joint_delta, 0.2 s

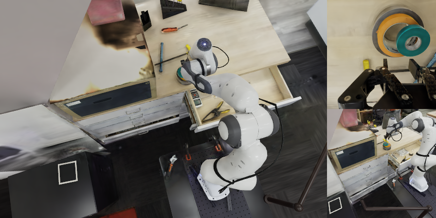R joints -30 18 26 -112 -12 143 4, 671 -57 142, 25 0 -97, 4 100 1, 45. Camera 115 285 1269, 27 -9 -96, -29 -96 0

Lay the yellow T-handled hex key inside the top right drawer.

R528667462708454443490501
